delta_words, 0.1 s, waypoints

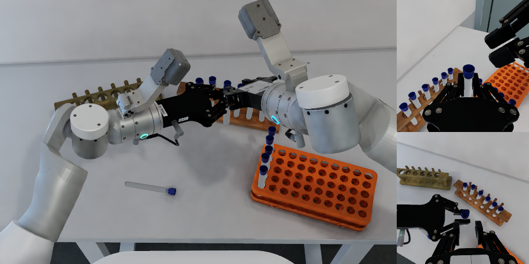R 51 597 490, -34 64 69, 90 0 44, 25. L 34 654 518, 88 21 43, 44 0 -90, 12. Camera 878, -2 83 56, 100 3 0

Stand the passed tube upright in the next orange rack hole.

R left 2 down 4 away 4 tipaway 0 open 1 L up 1 tipaway 0 close 12
